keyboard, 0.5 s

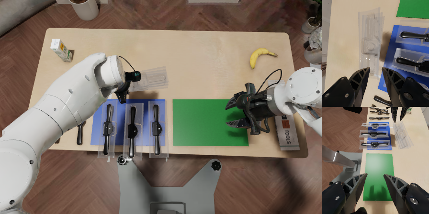R 210 626 163, -47 88 0, 1 0 100, 41. L -152 729 311, 4 97 25, 20 24 -95, 29. Camera 854, -1 96 29, 100 1 0

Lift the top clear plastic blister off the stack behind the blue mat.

L> d3 f30 w5 e1 j1 x1
